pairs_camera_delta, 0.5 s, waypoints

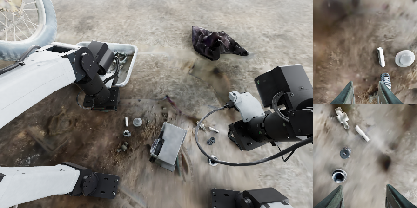R 237 85 412, 0 29 96, 94 -33 10, 45. L -163 16 510, 5 45 89, 100 -3 -4, 28. Camera 562, -5 -45 -89

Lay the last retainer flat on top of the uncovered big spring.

R: position x=+40 y=-9 z=-20 rotation rx=+3.1 ry=-1.4 rz=-3.9 grip=+1 | L: position x=+0 y=+0 z=+0 rotation rx=+0.0 ry=+0.0 rz=+0.0 grip=+1
